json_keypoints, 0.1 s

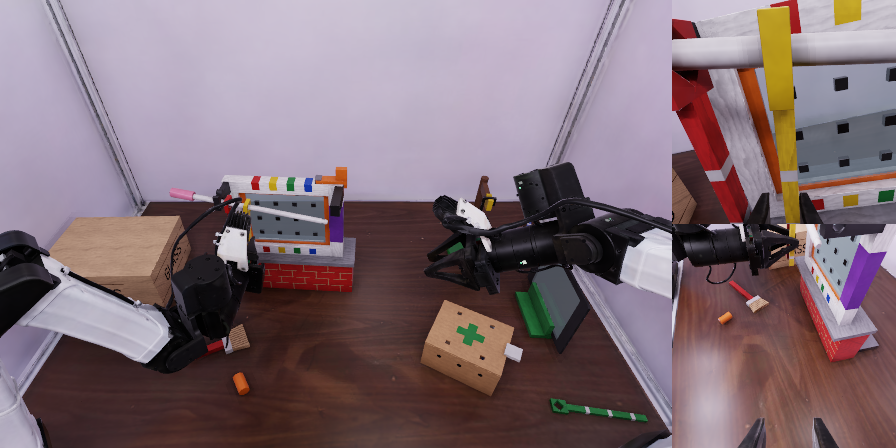R 265 -161 233, 26 82 -51, 96 -29 3, 30. L 370 162 182, 100 -7 -3, -8 -98 -19, 19. Camera -158 -20 663, 77 2 -64, 2 -100 -1
{"right": {"points": [234.0, -259.8, 293.6, 241.5, -154.2, 231.9, 289.2, -168.6, 233.1]}, "left": {"points": [250.8, 171.2, 184.6, 368.9, 143.5, 177.9, 371.9, 181.3, 185.2]}}

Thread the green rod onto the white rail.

{"right": {"points": [214.1, -284.9, 286.1, 214.2, -188.8, 210.2, 261.7, -200.8, 210.8]}, "left": {"points": [242.4, 170.0, 195.8, 360.7, 141.7, 195.4, 363.5, 180.5, 201.0]}}
